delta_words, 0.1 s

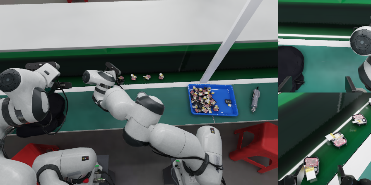R -132 1052 695, 46 75 48, 73 -1 -69, 62. L -389 727 425, -4 89 46, 100 0 9, 90. Camera 1113, 1 88 48, 100 -1 0

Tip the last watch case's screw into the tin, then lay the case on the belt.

R right 9 up 9 near 18 tipnear 1 tipleft 1
